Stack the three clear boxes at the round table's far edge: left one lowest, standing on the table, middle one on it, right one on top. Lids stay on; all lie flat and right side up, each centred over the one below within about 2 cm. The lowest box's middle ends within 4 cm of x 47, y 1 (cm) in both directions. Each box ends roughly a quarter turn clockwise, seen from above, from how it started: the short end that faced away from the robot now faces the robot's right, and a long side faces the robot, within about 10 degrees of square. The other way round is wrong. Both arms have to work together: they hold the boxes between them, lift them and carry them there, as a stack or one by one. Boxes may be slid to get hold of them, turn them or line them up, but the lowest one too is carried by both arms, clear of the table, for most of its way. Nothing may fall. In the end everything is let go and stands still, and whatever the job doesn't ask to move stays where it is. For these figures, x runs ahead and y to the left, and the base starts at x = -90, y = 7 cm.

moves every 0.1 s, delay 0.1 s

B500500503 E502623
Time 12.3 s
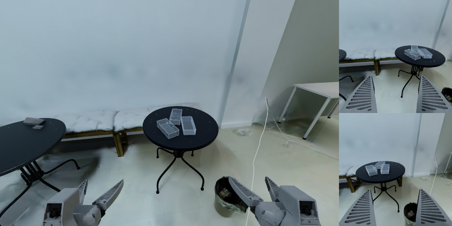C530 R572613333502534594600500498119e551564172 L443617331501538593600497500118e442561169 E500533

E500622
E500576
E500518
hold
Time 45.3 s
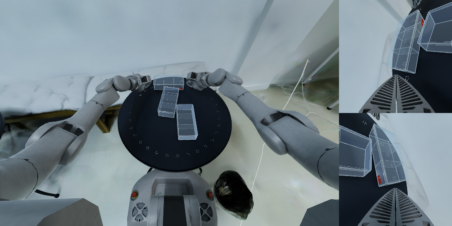C553 R530658430464567566526440575000e568586290 L465655431533559573525569432000e416579289 E500554

R498498469487497510500 L509495471495507499500
R494496472488496510500 L512496472494508499500
R490495473488496511500 L514496474495508498500
R490495473488496511500 L516496476496508498500
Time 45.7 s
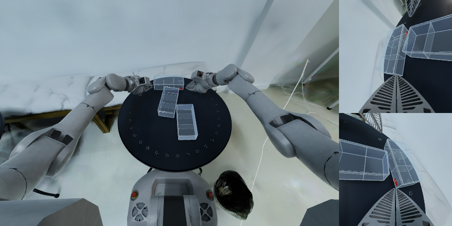C553 R527657417451571550529459587000e573586289 L469653420541564565519564425000e411579283 E500554

R489493475489496510500 L518498476495507499500
R489493478490497509500 L517497479496507499500
R494495487494498506500 L511498487498504499500
R494496489496499505500 L509499489498503499500
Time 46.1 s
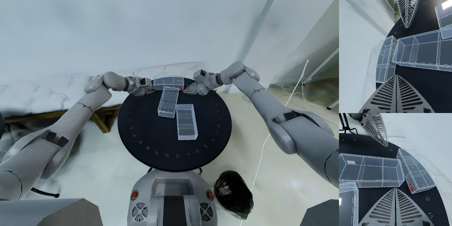C553 R523655406439571536527476593000e574585291 L475652411548567557513559420000e409579282 E500554

R492495488496499505500 L510499488498503499500
R492497487496499504500 L508499490
R494498490496500503500 L507500491498502500500
R496499493497500502500e508500498 L505501493
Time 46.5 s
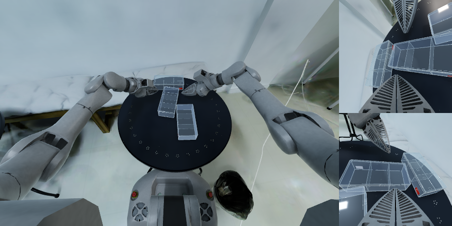C553 R520654402435569531526482595000e574585291 L479652407551567554510557419000e408580281 E500554

R497499494e510500497 L504499496
R503497497 L504498496
R501498496499501501500 L503500495
R500501494 L502500496
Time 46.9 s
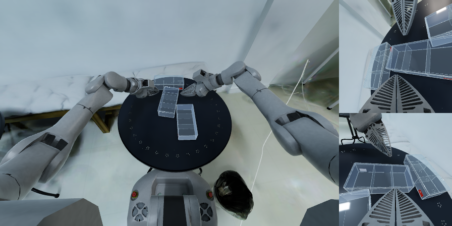C553 R518653399433569529526484595000e576585290 L480652405551568553509557418000e408580280 E500554

R500501495 L502500496499501499500
R500500495 L501500496
R500500496e509499498 L501500497
R501500498e508498499 L502500498
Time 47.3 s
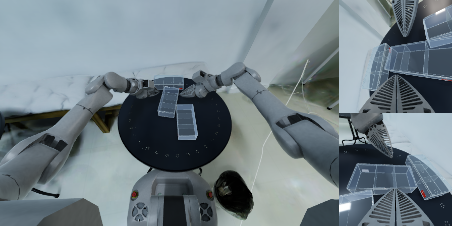C553 R516653397433568529526485596000e577586288 L481652404552568552509556418000e408580280 E500554

R505500501
R503498502
R502499502
R502499501
R502499501
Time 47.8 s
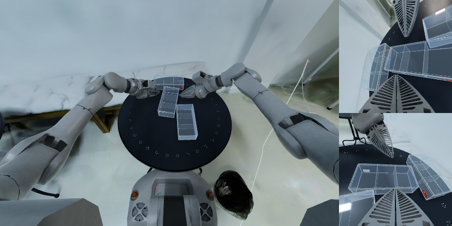C553 R517653397433568529526485596000e579586288 L481652404552568552509556418000e408580279 E500554

R502499501
hold
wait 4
R499512500 L498511499
R498524500499500501500 L497523499
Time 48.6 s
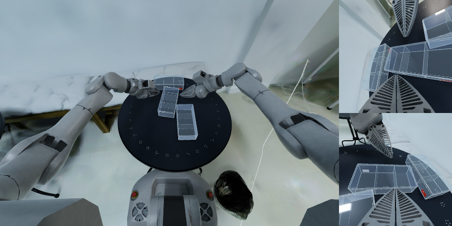C553 R518654397433568529527486595000e578586288 L481652404552568552509556418000e408580279 E500554

R492526498 L501527499
R489522501 L506524499
R486512501 L510512500
R484502502 L512502500
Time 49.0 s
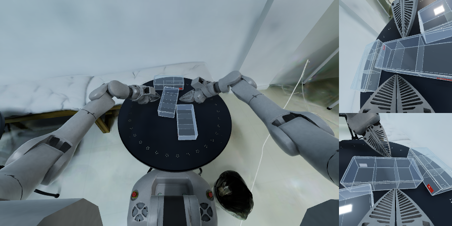C553 R516663397433568529528487595000e574585290 L482662403552568551509555417000e410581280 E500554

R484495501501498500500 L513496499
R487494500501498501500 L513495498501501499500
R486494498 L511496497501503498500
R484493498 L507495497501503498500
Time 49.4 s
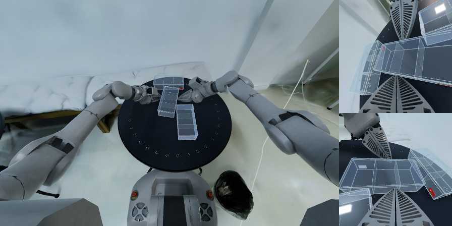C553 R513663398433568529528487595000e572585290 L484662403551568552510556418000e411582280 E500554

R477491497 L501493498500503498500
R471491496501500501500 L495492498500503499500
R465491493501503501500 L489491498501505499500
R461492488500504502500 L485491498501507498500
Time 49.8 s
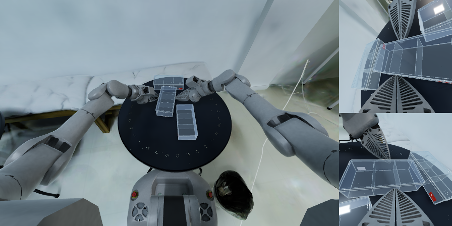C553 R509662398434568531530486594000e572587288 L479661403552568551508556417000e409581280 E500554

R461493481500506502500 L487492494501509498500
R463493475500508502500 L489491490501510499500
R468495469500509502500 L494493486501511499500
R471496466500509503500 L498493485501511499500
